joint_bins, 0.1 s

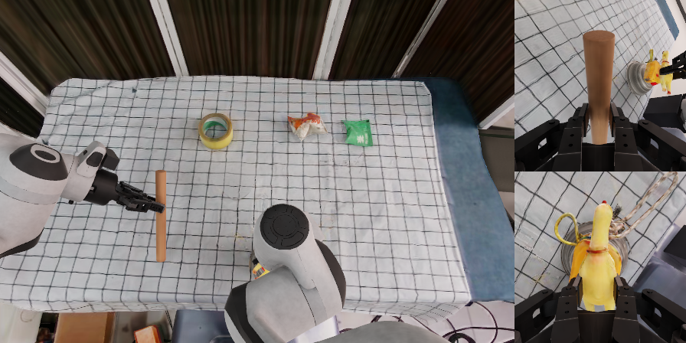R joints 23 -6 8 -158 2 153 40, 335 -53 107, 0 0 -100, -83 -56 0, 32. L joints 3 10 14 -135 -50 114 41, 448 239 146, -4 -71 -70, -56 -56 61, 23. Camera 222 -25 866, 41 3 -91, 5 -100 -1

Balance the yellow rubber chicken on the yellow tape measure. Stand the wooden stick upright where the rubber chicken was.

128 128 128 128 128 128 128 0 128 126 126 126 122 128 142 0
